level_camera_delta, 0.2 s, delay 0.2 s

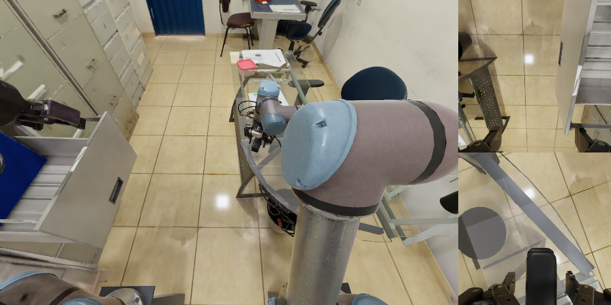R 141 708 567, -1 100 1, -93 -1 37, 64. L -366 302 291, 1 88 47, -100 1 0, 88. Camera 732, 1 81 58, 100 -1 0

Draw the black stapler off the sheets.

R499478499500500500499 L500500500500500500501
